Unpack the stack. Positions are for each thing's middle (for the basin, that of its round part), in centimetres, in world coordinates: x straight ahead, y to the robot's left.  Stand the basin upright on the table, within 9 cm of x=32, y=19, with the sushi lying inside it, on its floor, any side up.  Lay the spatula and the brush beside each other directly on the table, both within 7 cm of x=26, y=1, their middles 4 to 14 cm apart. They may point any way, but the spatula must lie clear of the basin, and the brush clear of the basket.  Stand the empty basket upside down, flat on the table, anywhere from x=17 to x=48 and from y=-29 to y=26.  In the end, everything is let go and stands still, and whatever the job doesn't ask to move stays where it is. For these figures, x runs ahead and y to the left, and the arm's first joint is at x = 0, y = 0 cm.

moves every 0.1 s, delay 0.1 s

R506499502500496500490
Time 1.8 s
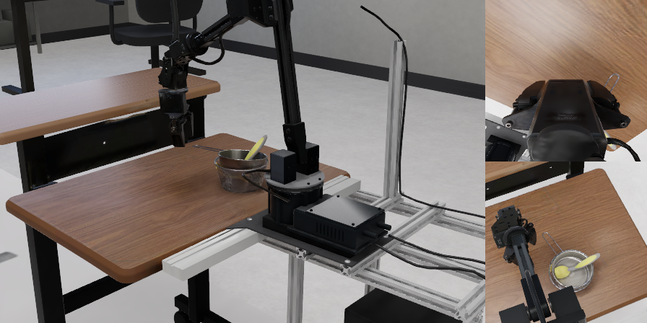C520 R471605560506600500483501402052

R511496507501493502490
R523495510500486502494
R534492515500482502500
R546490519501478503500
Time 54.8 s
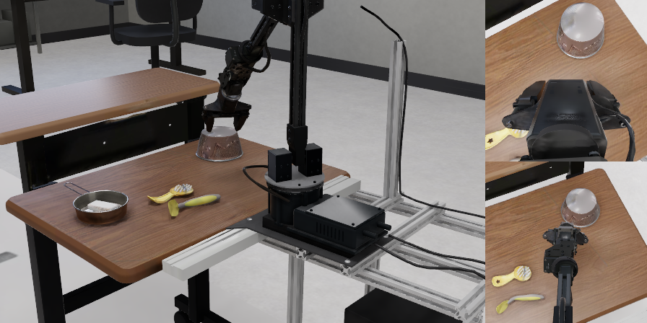C520 R490603580481584551405496470051

hold
hold
hold
hold
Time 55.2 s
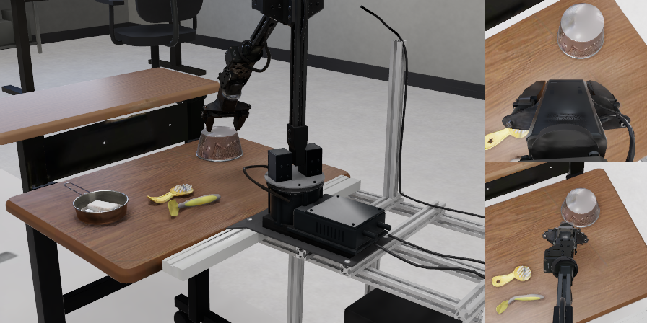C520 R490603580481583552405496470051

hold
hold
hold
hold
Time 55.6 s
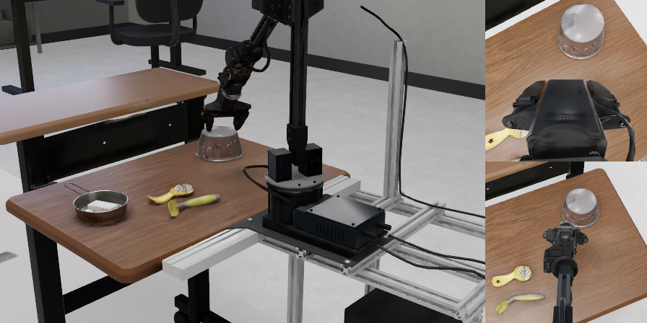C520 R490603580481583552405496470051

hold
hold
hold
hold
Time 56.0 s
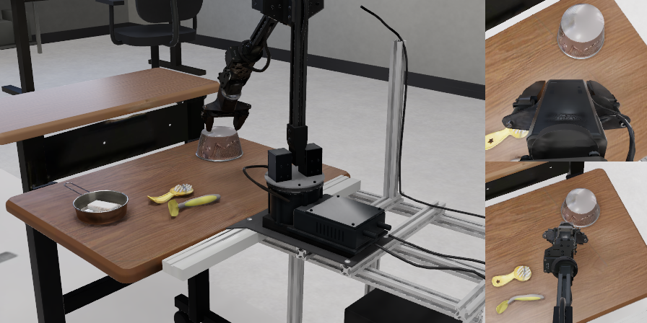C520 R490603580481583552405496470051

done
